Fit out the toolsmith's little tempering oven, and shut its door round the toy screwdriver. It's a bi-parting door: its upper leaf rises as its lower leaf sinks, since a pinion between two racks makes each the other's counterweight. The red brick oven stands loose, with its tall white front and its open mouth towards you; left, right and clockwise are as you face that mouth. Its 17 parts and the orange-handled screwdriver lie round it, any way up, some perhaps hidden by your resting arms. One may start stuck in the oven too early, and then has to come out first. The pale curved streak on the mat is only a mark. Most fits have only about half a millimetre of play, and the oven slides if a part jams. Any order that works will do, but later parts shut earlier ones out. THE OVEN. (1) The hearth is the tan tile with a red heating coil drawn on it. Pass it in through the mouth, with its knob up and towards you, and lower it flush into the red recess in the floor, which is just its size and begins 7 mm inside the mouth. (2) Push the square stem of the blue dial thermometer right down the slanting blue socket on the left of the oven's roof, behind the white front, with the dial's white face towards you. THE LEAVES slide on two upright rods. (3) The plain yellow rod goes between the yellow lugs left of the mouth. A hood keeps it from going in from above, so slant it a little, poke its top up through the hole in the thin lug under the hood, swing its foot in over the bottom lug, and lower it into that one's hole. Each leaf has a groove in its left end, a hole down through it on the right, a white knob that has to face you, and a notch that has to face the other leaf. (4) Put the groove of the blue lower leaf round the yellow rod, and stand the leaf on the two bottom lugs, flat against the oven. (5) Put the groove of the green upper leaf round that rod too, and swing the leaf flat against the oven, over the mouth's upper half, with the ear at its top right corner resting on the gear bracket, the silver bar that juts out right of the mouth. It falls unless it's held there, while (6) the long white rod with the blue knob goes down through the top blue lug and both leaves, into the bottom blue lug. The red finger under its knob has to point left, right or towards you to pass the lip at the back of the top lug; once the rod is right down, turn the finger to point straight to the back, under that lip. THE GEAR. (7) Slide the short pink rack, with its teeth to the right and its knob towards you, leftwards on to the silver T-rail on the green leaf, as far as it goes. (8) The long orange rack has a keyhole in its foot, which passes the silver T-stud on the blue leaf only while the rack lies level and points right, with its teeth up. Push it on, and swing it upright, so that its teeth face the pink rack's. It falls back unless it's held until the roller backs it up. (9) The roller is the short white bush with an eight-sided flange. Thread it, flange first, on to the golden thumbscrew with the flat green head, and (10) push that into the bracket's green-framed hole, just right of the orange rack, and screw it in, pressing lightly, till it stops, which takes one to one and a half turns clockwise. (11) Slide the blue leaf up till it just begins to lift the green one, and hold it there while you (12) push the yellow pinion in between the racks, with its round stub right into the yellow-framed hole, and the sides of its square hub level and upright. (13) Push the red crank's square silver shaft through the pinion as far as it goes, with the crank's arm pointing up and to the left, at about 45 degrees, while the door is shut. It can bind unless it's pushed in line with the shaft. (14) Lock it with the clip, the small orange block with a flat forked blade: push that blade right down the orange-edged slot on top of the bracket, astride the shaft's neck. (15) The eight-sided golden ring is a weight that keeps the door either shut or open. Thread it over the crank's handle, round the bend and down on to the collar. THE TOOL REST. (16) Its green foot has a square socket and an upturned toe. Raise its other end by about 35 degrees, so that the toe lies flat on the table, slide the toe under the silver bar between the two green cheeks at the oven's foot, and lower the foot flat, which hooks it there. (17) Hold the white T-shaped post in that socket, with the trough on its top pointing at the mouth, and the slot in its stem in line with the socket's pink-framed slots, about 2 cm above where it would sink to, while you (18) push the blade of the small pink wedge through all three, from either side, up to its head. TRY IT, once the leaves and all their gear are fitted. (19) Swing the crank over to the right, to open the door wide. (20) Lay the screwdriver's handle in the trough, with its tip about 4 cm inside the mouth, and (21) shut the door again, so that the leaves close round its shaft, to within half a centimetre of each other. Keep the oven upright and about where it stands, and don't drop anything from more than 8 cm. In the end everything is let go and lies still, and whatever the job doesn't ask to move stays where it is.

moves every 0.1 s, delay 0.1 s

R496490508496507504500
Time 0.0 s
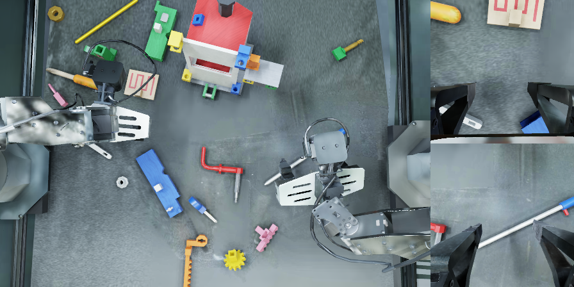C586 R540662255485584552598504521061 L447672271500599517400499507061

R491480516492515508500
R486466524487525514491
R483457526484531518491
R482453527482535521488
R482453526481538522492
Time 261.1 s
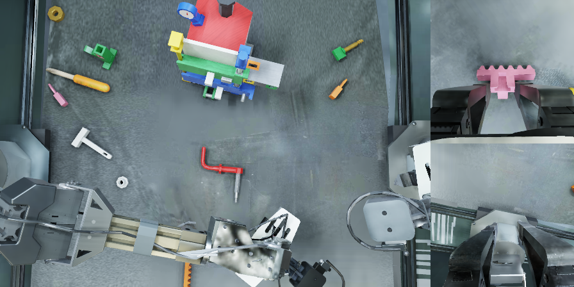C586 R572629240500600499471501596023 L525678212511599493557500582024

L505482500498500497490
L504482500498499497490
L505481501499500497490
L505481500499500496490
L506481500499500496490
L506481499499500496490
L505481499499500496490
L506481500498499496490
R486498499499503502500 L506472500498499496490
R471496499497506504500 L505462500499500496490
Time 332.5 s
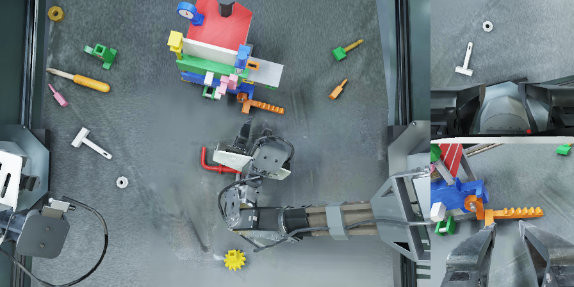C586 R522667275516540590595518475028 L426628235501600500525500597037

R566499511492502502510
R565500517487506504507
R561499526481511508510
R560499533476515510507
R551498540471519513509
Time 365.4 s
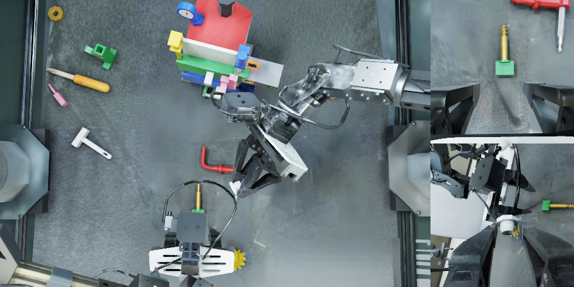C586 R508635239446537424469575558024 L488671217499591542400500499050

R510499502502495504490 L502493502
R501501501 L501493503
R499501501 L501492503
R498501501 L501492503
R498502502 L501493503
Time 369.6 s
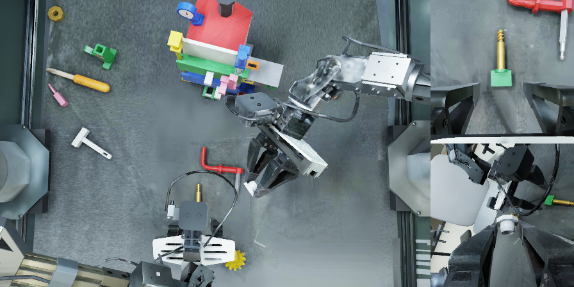C586 R512634239450536421460571558024 L489675221501591542400502500050

L498506502
L498504502
L498504501
L497504501
L498503501
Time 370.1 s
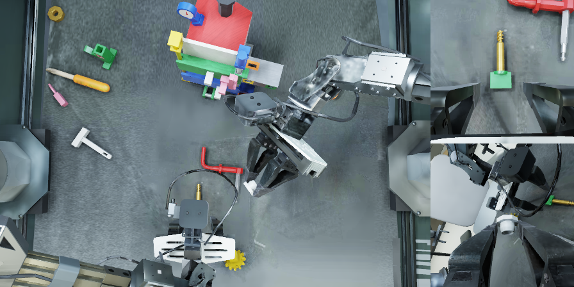C586 R512634239450536421460571558024 L489676221501591542400502499050

L499502501
L499501501
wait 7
L501502500
L500502500
L501503499
L501503499
L501503500
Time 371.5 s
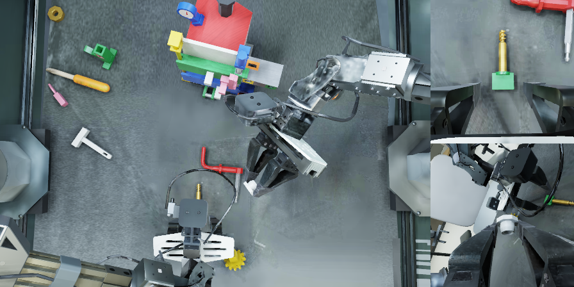C586 R512634239450536421460571558024 L488677222501590543400501499050

hold
hold
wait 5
L500499500500500500460
L500500500500500500460
L501500500500500500463
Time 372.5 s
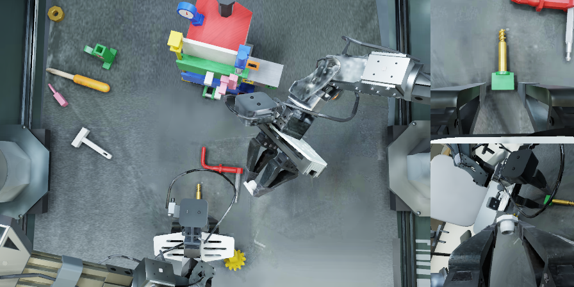C586 R512634239450536421460571558024 L488678222501590543400501499031

L500499500500500500476
L500500499500501500476
L500500500500500500476
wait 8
L500489500
L500478500
L499462498502506501490
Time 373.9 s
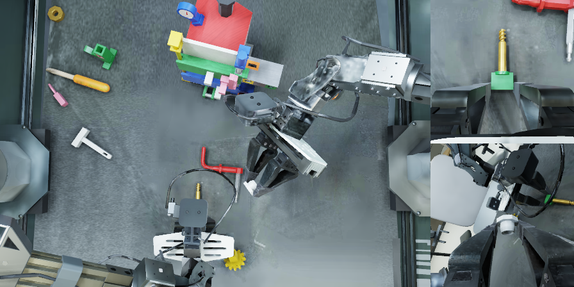C586 R512634239450536421460571558024 L488677222500590543400500499025

L500449496502512502490
R486500497506495504490 L493440492506525505490
R473501493511490507490 L487435487509535507490
R462500488515485511490 L483432482511542508490
R459501484516483512490 L480433483512544509490
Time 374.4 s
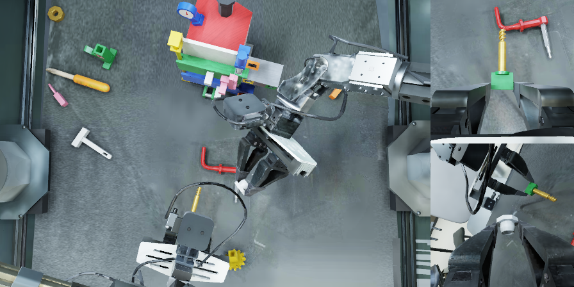C586 R507635239453540421453564561024 L485656221507586550405490530025

R466500483511488509490 L481440488511536508490
R474499483506494505490 L484445491509528506490
R485498489503498503490 L489466496505516504490
R492497493 L496482498502507501490
R495496498 L500492498
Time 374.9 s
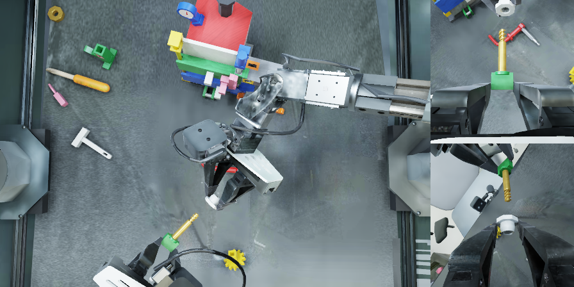C586 R496636233459546421440552561024 L478635216520582554429474565025

R496496499 L501495498
R496496499 L502495498
R497496498 L501495498
R497497498 L502495498
R498497498 L501496497
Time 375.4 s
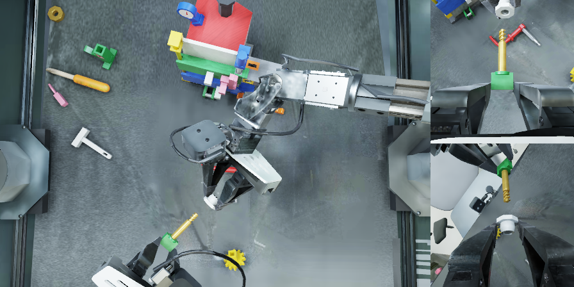C586 R496636233459546421440551561024 L478635216520581555429473566025

R498497498 L501496497
R498498498 L501496497
R498497498 L501496497
R498497498 L501495497
R498498498 L501497498
R498497498 L501498499
R499498498
R499498498
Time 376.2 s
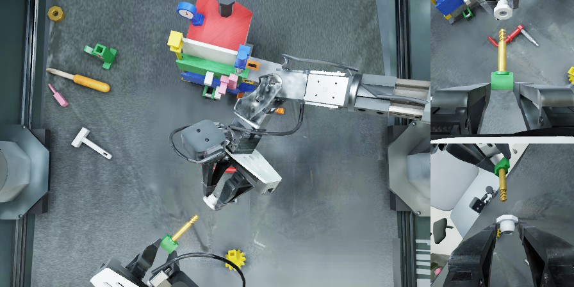C586 R496635233459546421439551561024 L479634216521581554430474566025

R499498498
R499499498
R499498498
R499498498
R499498498
R499499498
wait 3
R498499498
R497500497
R496499496
R497498497
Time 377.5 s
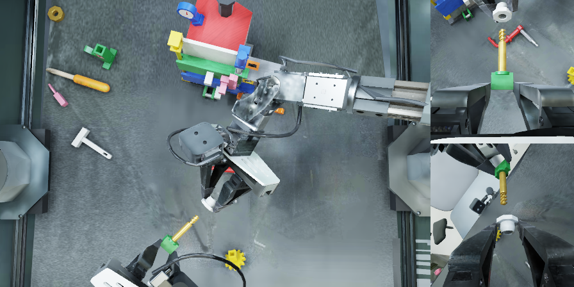C586 R495635232459546421439551561024 L479634216521581554430474566025

R497499497
R496499497
R496499496
R497499497
R497498497500499500490
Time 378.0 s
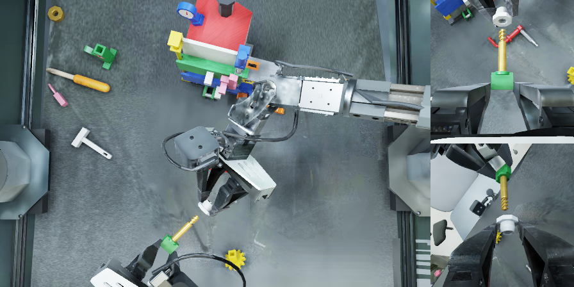C586 R494635230459546421439551561024 L479634216521581554430474566025

R496498497
R496498496
R497499497
hold
hold
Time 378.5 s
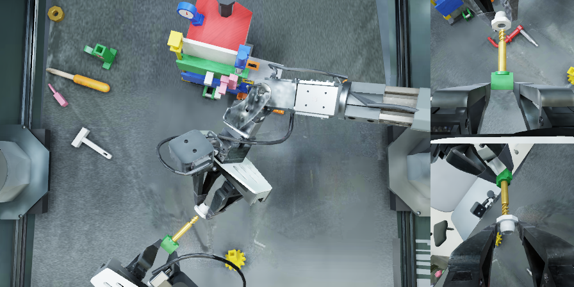C586 R492634229460546421439551560024 L479634216521581554430474566025

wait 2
R501499499
R500498499501500500490
R500498500
R500498499
R500497500
R500497500
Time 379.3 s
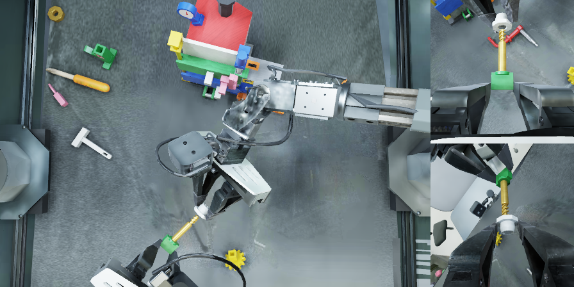C586 R492635229460546421439551561024 L479634216521581554430474566025

R500497500
R500497500
hold
R500498500
R500497500
R500497501
R500498500
R500497500
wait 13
R499500499
hold
R498500498
R498501498
R498502498
R497502497
R497502497
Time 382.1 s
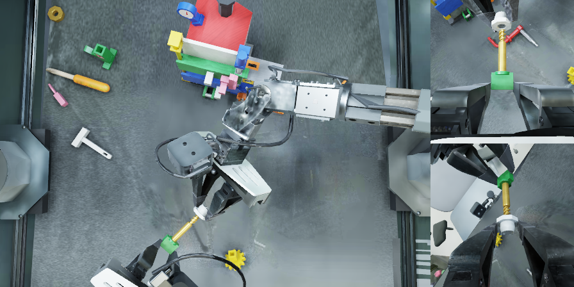C586 R492634228460546421439551561024 L479634216521581554430474566025

R497503497
R497502498
R497503497
R497504498
R497504497
R496504497
R496505496
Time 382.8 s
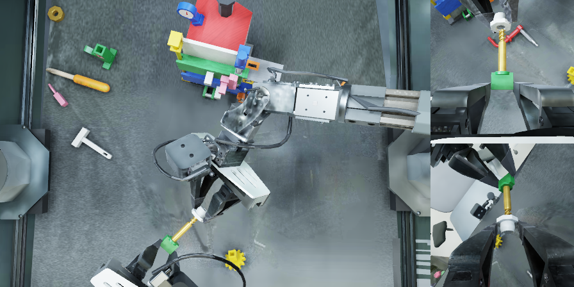C586 R491633228460546421439550561024 L479634216521581554430474566025

R496505495
R496505495
R496505495
R495504494
R500500500
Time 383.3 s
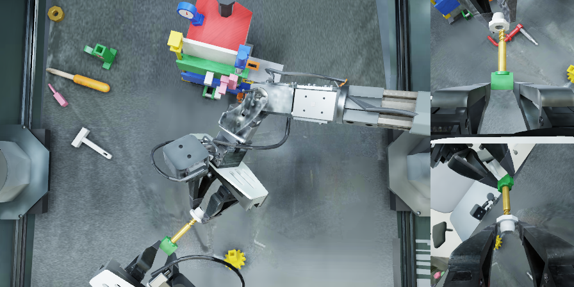C586 R490633228459546421439550561024 L478634215521582554430474567025

hold
L501499502
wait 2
R500500501
R501499503 L501500502
R502500504
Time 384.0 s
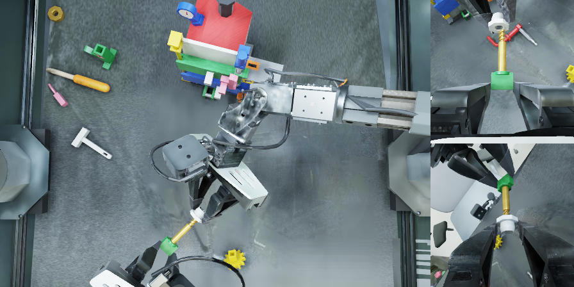C586 R491633228460546421439551561024 L478634215522581554430474567025

R503500505
R504500505
R505500505
R506501505
R506501505
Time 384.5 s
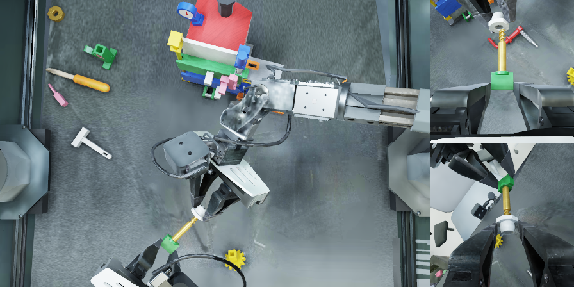C586 R491632228460546421439551560024 L479634216522581554430474566025

R506502507 L498501497
R505502506 L498500497
R504503505 L499500497
R503503504 L499500497
R503503504 L498501497
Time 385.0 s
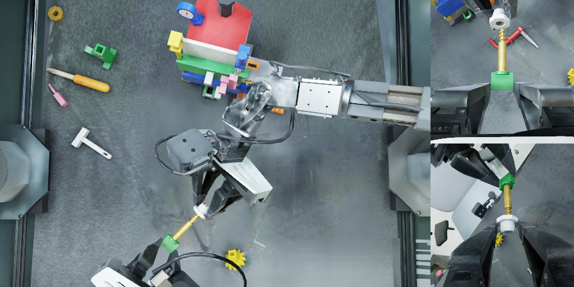C586 R492632229460546421439551560024 L479634216521581555430474566025

R503503504 L499501497
R503503504 L499501497
R503503503 L499501498
R503502502 L498501497
R502502502 L498501497
R502502502 L499501497
R502502502 L499501497
R502502502 L498501497
R502502502 L498501497
R501503502 L498501497
R501502502 L499501498
L499502498
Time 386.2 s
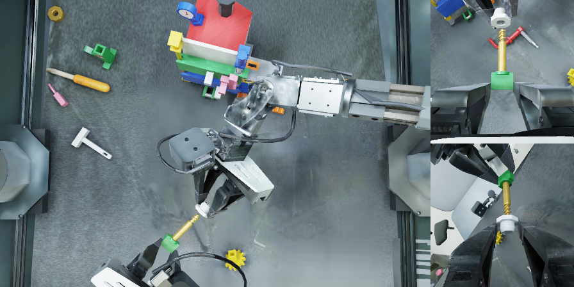C586 R493633230460546421439551560024 L479634216521581555430474566025

L499501498
L499501498
L499502498
L499501498
hold
L499501498
L499501498
L499501498
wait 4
R498501499
R498503498500500501490
R498502497
R497503496
R496504495
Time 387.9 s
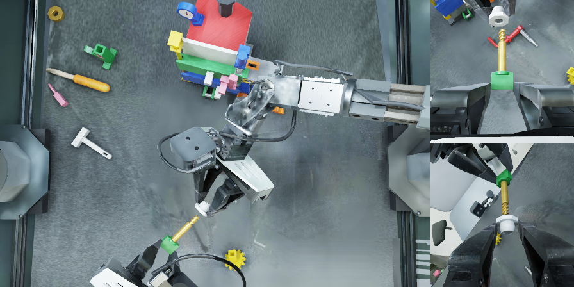C586 R492633230459546421438550561024 L479634216521581554430474566025

R497505495
R498504495
R499504494
R499504494
R499504494
R499504494
R499504495
R499504495
R499505495
R499504494
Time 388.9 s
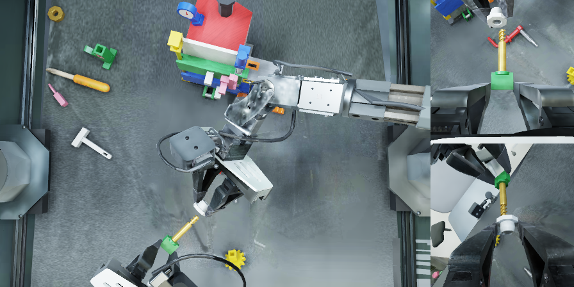C586 R492633230458546422439549562024 L479634216521581554430474566025

R499503495
R499503496
R498502497
R499502497
R499502497
R499502497
R499502497
R499501497
hold
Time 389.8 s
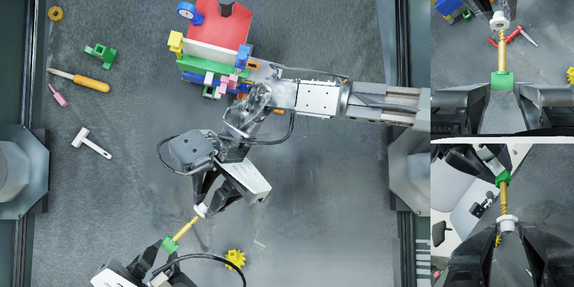C586 R492634229459546421439550561024 L479634216521581554430474566025

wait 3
R499500500501500500490
R499498499
hold
R499498500
hold
hold
R500499500
R499499499
R499500499
R499500498
R498500498
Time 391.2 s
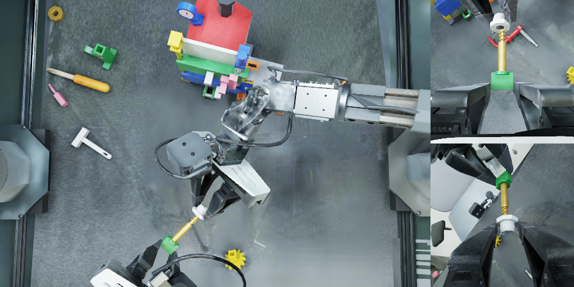C586 R491634229459546421438549561024 L479634216521581554430474566025

R498500498
R498500499
R499501498
R498500498
R498501498
R498501498
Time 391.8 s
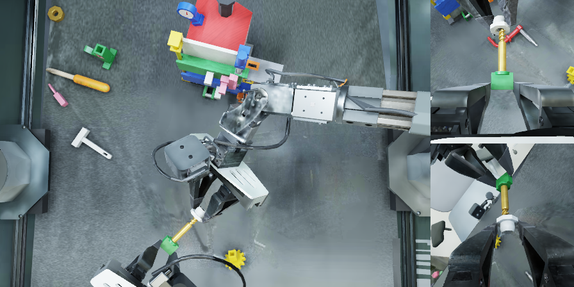C586 R491634228460547421438549561024 L479634215521581554430474567025

R498500498 L501500502
R498500498 L501499502
R497501497
R497501497
R497500497 L501499502
R497500496 L502499503
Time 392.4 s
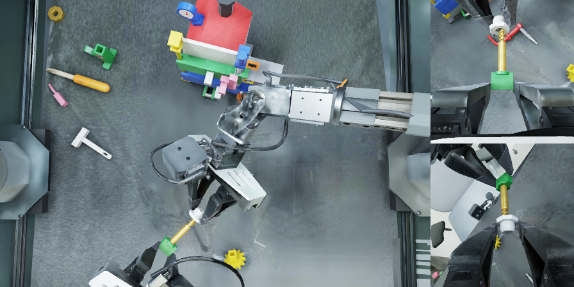C586 R490634227460547421438550561024 L478634215521582554430474567025

R500500500 L502499503
R500500500 L502499503
L503499503
L502499504
R501500502 L503499503
R503500503 L502499504
R504499505 L502499504
R505500505 L502499504
R505499507 L502499504
R506498507 L502499503
R506498508 L501500503
R507498508
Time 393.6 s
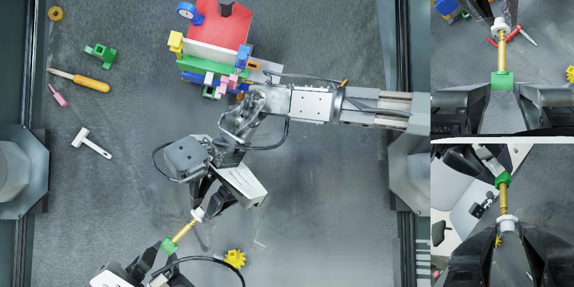C586 R491635228460547421438550561024 L479634215522581554430474567025

R507497508
R506496507
R504497506
R503497505
R503497504
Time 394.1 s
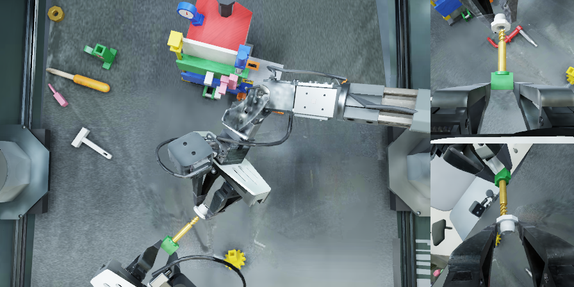C586 R492635229460547421438550561024 L479634215522581554430474567025

R503497504
R503497505
R503498505
R503498504
R502498503
R502499503
R502499503
R502499503
R502499502
R502499502
R502499503
R502499503
R502499503
R501499502
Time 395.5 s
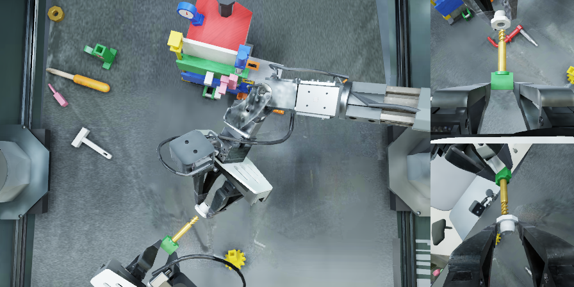C586 R492635229460547421438550561024 L479634215521581554430474567025

R501499501
R501498501
R501499501
R501500501
R501499501
R501500501
R501499501
hold
R500499501
R500498500
hold
R499497499
R499498499
R499498499
R499498499
R499497499
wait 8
R499499499
R498499498
R498499498
R498501497
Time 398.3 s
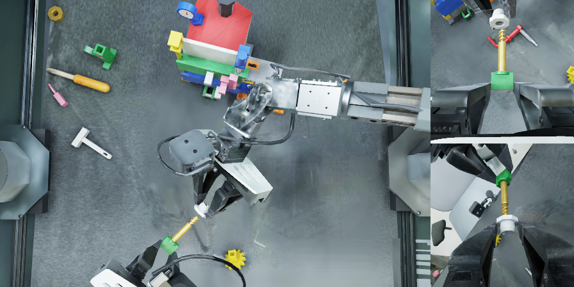C586 R492634229459547421439550561023 L479634215521581554430474567025

R498500498
R498501498
R498502498
R499501499
R499502499
R499502499
R500502499
R500502500
R500502500
R500502500
R500502500
R500502500
R500502500
R500502499
hold
R500502500
R499502499
R500502500
R500502500
R500502500
R500502500
R500502500
R500502500
R500502499
R500502500
R500502500
R500502500
R500502500
hold
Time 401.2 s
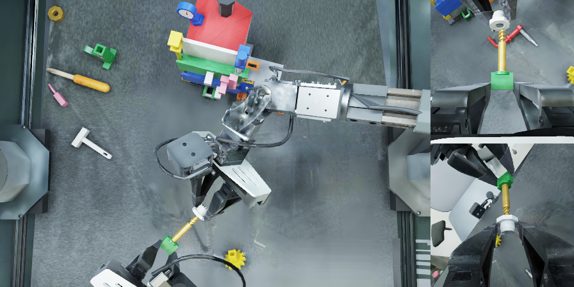C586 R492633229459547421438549561023 L479634215521581554430474567025

hold
hold
hold
R499500499
hold
R499501499
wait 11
R499500499
hold
R499501498
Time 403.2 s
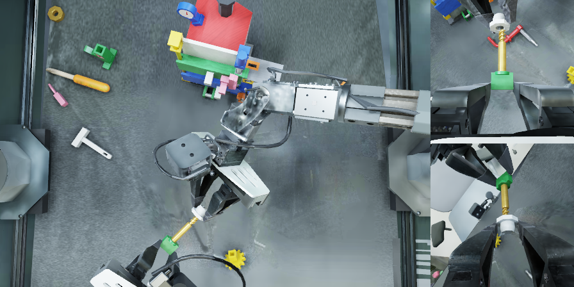C586 R491634228459547421438550561023 L479634215521581554430474567025

R499501498
R499501498
R499500498
R499500498
R499500498
R498500497
R498500497
R498500496
R500500500
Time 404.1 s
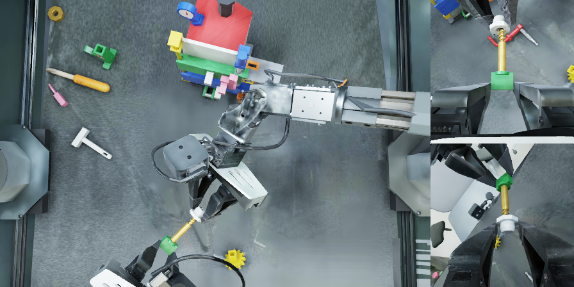C586 R490634228460547421438550561023 L478634215521581554430474567025

R500500500
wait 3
R501500500
R502500499
hold
R502500500
R503501499
R503500499
R502500499
R502499499
R501499498
R501500497
R501499498
R500499497
R500500497
R500500496
R499500496
R499499495
R499499495
R499500494
R498499494
R498499494
R498500493
R497500492
R497500493
R500500500
R500500500
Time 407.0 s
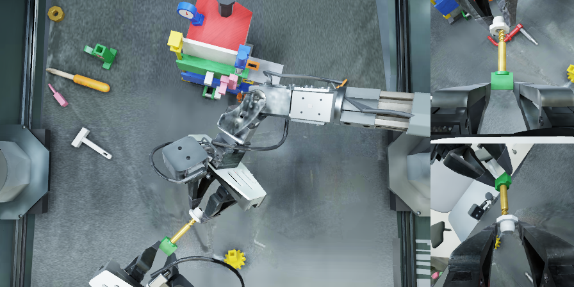C586 R490634227460547421439550561024 L478634215521581554430474567025

hold
hold
hold
R500500500
R500499500
R501499499
R502499501
R502499501
R502498501
R502499500
R502498500
R502498499
R502498499
R502498499
R502498499
R501499499
R501498499
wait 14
R501499500
R501500500
R502500501
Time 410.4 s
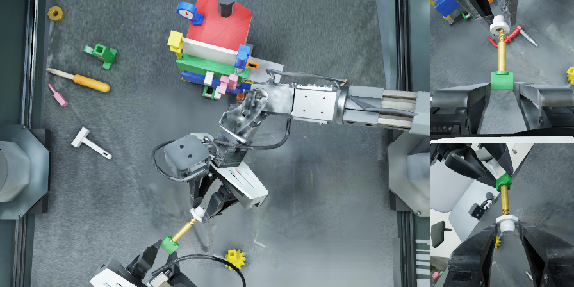C586 R491634228459547422439550561024 L479634216522581554430474567025

R502501501
R502500503
R502501502
R502501503 L499500498
R502501504 L500500498
R502501504
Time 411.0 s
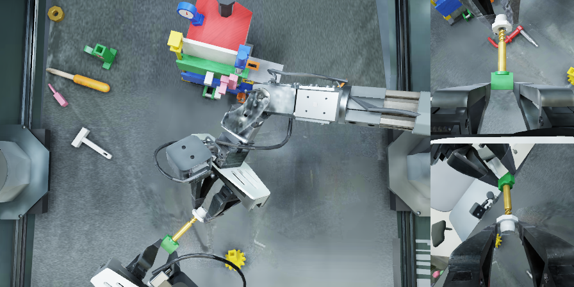C586 R492634228460547421438549561024 L479634216521581554430474566025

R502502504 L500500498
R502501505 L500500498
R502502505 L500500498
R501503505 L499500498
R500503505
R500503506
R500504506
R500503505
R501504505
R500504506
R500503506
R500504506
R500503505
R500503505
R500503506
R500503506
R500503506
R500503505
R500503504
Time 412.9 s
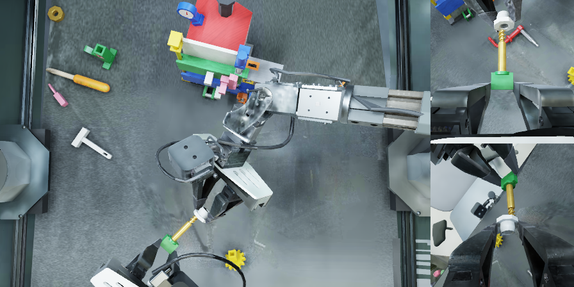C586 R492633228460546421438549561023 L479634216521581554430474566025

R500503503
R500503501
R501503500
R500503500
R500502500
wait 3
R499502500
R499502500
R499503499
R498502499
R498503499
R498503498
R497503498
R497503499
R497503499
R497502498
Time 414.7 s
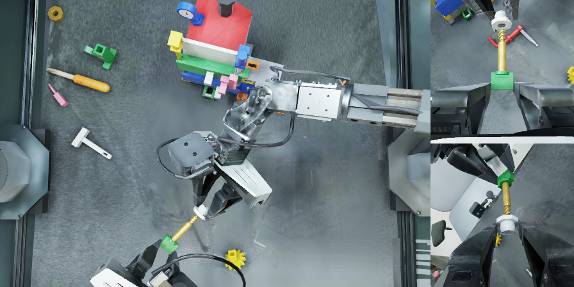C586 R492634229459547421439550561023 L479634216521581554430474566025

R497502498
R498502498
R497501498
R497501498
R497501498
R497501498
R498502498
R498501498
hold
R499500498
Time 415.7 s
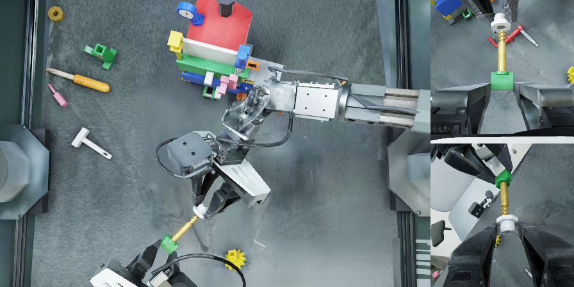C586 R491634229459547422439550561023 L479634216521581554430474566025

R499499498
R499499499
hold
R500500498
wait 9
R499499500
R499499499
hold
R499499499
R499499499
hold
hold
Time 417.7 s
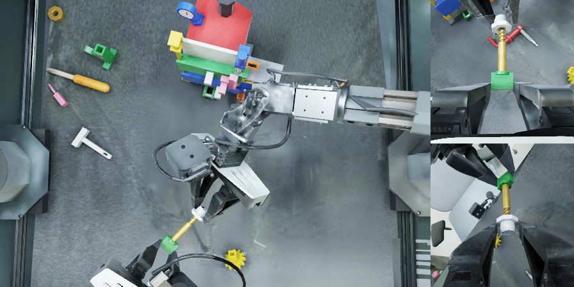C586 R491634228460547421438549561023 L479634216521581554430474566025

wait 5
R499500499
hold
R499500499
R499501499
R499501498
R499500498
R498500498
R499501497
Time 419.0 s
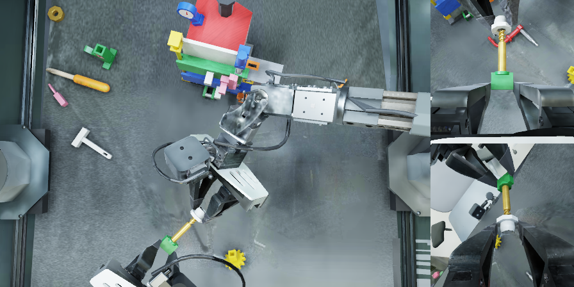C586 R491634227459547421438550561023 L478634215521581554430474567025

R498501498
R498500498
R498500498
R498500498
R498499497
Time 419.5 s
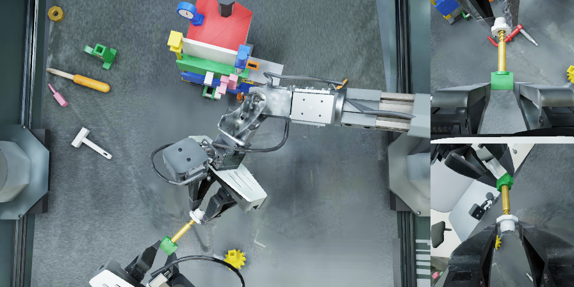C586 R490634227460547421438550561023 L478634215521581554430474567025

R497499496
R496500496
R496499496
R496500496
R496499496
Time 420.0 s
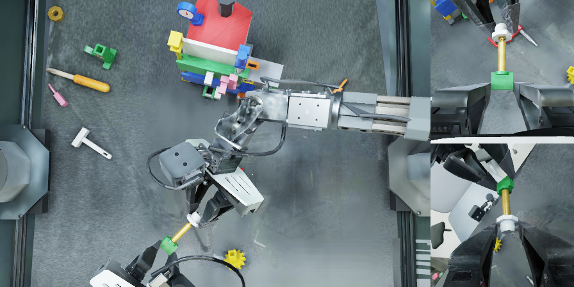C586 R489634225460547421438550561023 L478634215522581554430474567025

R496499497
R496499497
R496499497
R496499497
R496498496
